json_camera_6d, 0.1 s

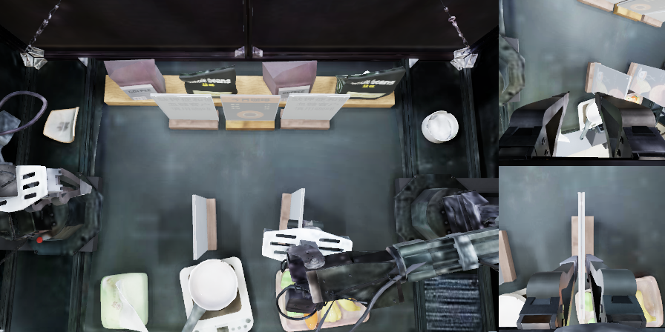R 99 118 648, 3 -13 99, 99 11 -2, 6. L -303 43 578, 42 3 91, 89 -19 -40, 31. Camera 865, 0 -14 -99
{"right": {"position": [0.099, 0.118, 0.648], "rotation": [0.104, -0.985, -0.135, 0.994, 0.107, -0.016], "gripper": 0.006}, "left": {"position": [-0.303, 0.043, 0.578], "rotation": [-0.162, -0.980, 0.111, 0.894, -0.194, -0.404], "gripper": 0.031}}

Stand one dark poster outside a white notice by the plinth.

{"right": {"position": [0.105, 0.110, 0.646], "rotation": [0.152, -0.978, -0.143, 0.987, 0.157, -0.022], "gripper": 0.000}, "left": {"position": [-0.303, 0.043, 0.578], "rotation": [-0.162, -0.981, 0.110, 0.894, -0.193, -0.404], "gripper": 0.032}}
